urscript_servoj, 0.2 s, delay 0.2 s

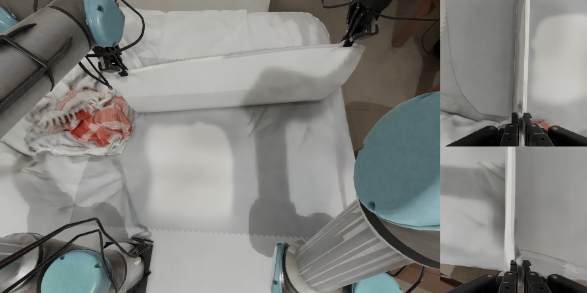R joints 77 -73 75 -92 -90 70, 628 -319 295, 1 1 -100, 99 13 1, 9. L joints 81 -85 98 -105 -98 -108, 539 324 247, 2 -14 -99, -99 -16 0, 9. Camera 81 1 757, 41 4 -91, 6 -100 -2
servoj([1.3374, -1.2796, 1.3151, -1.6059, -1.5657, 1.2139]) # right
rq_move(229) # right
servoj([1.4130, -1.4893, 1.7078, -1.8373, -1.7048, -1.8821]) # left
rq_move(229) # left

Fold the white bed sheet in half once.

servoj([1.3531, -1.2005, 1.2011, -1.5813, -1.5630, 1.2295]) # right
rq_move(255) # right
servoj([1.4266, -1.4112, 1.6089, -1.8154, -1.7051, -1.8685]) # left
rq_move(255) # left
